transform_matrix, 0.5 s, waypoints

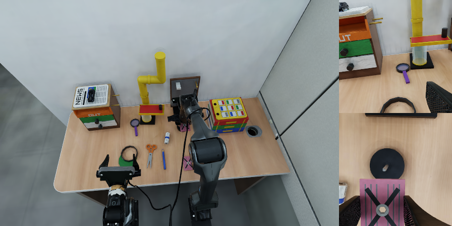R 359 -123 102, 16 1 -99, 5 -100 0, 47. L 181 159 160, 97 3 -24, -1 -99 -12, 99. Camera -118 -34 916, 55 -2 -83, -7 -100 -2
right matrix: 0.986 0.047 0.161 0.359 0.046 -0.999 0.009 -0.123 0.162 -0.001 -0.987 0.102; gripper: 0.047
left matrix: 0.244 -0.006 0.970 0.181 -0.122 -0.992 0.025 0.159 0.962 -0.125 -0.243 0.160; gripper: 0.099

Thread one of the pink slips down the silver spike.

right matrix: 0.985 0.050 0.164 0.388 0.049 -0.999 0.011 -0.121 0.164 -0.003 -0.986 0.107; gripper: 0.042
left matrix: 0.244 -0.006 0.970 0.181 -0.122 -0.992 0.025 0.159 0.962 -0.124 -0.243 0.161
